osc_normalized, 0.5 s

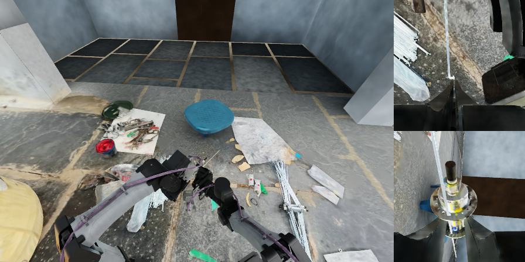R 355 -40 221, 68 72 -11, 9 7 99, 22. L 226 46 210, 22 -22 -95, -65 -76 3, 2. Camera -44 -53 876, 70 2 -71, 3 -100 0

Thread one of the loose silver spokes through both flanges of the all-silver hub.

[0.004, -0.002, 0.003, -0.006, -0.003, 0.002, 1.00, -0.002, 0.001, -0.001, -0.005, 0.004, 0.001, 0.95]
